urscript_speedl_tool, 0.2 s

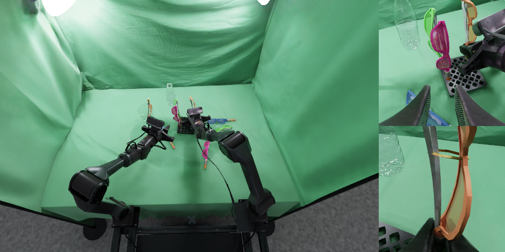R 8 983 690, -20 47 86, 97 -1 23, 6. L -135 862 535, 36 47 81, 91 1 -41, 28. Camera 1026, -1 85 53, 100 2 0

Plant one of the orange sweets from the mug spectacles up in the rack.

speedl(in_tool([-0.015, 0.005, -0.007, 0.01, 0.36, 0.00]), a=5) # right
rq_move(255) # right
speedl(in_tool([0.000, 0.000, 0.000, 0.00, 0.00, 0.00]), a=5) # left
rq_move(183) # left
